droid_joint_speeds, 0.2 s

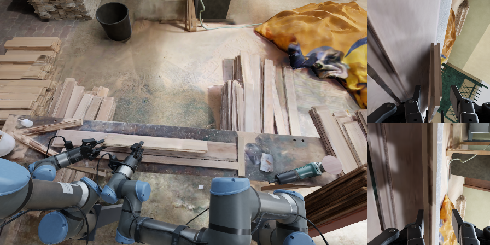R joints -2 -140 -71 -75 32 10, 390 220 75, 84 -18 -51, 52 2 85, 37. L joints -28 -92 -153 -70 32 23, 386 439 65, 57 -74 -37, 55 1 84, 40. Camera 154 -26 1013, 38 3 -92, 7 -100 0

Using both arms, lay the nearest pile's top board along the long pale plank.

[-0.04, 0.02, 0.03, 0.05, 0.09, -0.06, 0.52, 0.15, 0.09, 0.08, -0.35, 0.11, 0.21, 0.55]
